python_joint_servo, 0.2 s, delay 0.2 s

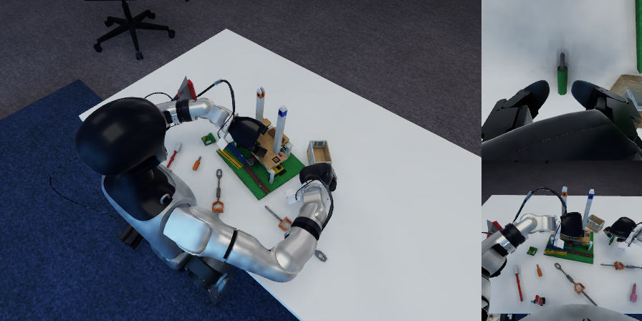R joints -37 -65 45 16 -50 -18 -7, 368 -234 41, 31 -23 -92, 61 80 1, 26, tips -13 67 129, -13 100 126, -49 43 59. L joints -61 32 -50 14 66 -38 7, 345 -17 90, 51 -9 -85, -19 -98 -2, 22, tips 7 67 126, 8 96 132, 46 40 57. Camera -106 -358 794, 43 39 -81, 67 -74 0
right.servo_j([-0.649, -1.139, 0.777, 0.273, -0.878, -0.321, -0.122])
right.gripper.move(0.026)
right.move_thumb(-0.013, 0.067, 0.129)
right.move_index(-0.013, 0.100, 0.126)
right.move_middle(-0.049, 0.043, 0.059)
left.servo_j([-1.063, 0.554, -0.868, 0.237, 1.153, -0.662, 0.115])
left.gripper.move(0.022)
left.move_thumb(0.007, 0.067, 0.126)
left.move_index(0.008, 0.096, 0.132)
left.move_middle(0.046, 0.040, 0.057)

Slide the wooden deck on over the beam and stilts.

right.gripper.move(0.031)
right.move_thumb(-0.013, 0.068, 0.129)
left.servo_j([-1.062, 0.554, -0.868, 0.232, 1.153, -0.665, 0.117])
left.gripper.move(0.029)
